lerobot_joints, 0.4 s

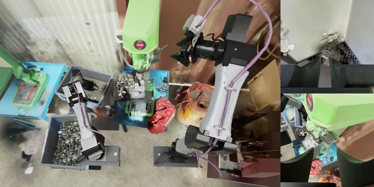R joints -16 87 117 -74 -65 -60, 330 -147 423, 54 79 -30, 84 -46 29, 52. L joints 26 177 135 -31 20 -46, 529 360 -210, 39 -19 -90, 84 -33 44, 18. Camera -82 -18 831, 48 1 -88, 2 -100 0
{"right_j1.pos": -15.6, "right_j2.pos": 87.4, "right_j3.pos": 116.6, "right_j4.pos": -73.8, "right_j5.pos": -65.3, "right_j6.pos": -59.6, "right_grip.pos": 59, "left_j1.pos": 25.5, "left_j2.pos": 176.9, "left_j3.pos": 134.7, "left_j4.pos": -30.7, "left_j5.pos": 20.1, "left_j6.pos": -45.8, "left_grip.pos": 21}

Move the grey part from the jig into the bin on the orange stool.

{"right_j1.pos": -15.6, "right_j2.pos": 87.4, "right_j3.pos": 116.6, "right_j4.pos": -73.8, "right_j5.pos": -65.3, "right_j6.pos": -59.6, "right_grip.pos": 60, "left_j1.pos": 26.6, "left_j2.pos": 183.5, "left_j3.pos": 142.3, "left_j4.pos": -30.9, "left_j5.pos": 19.7, "left_j6.pos": -45.6, "left_grip.pos": 0}
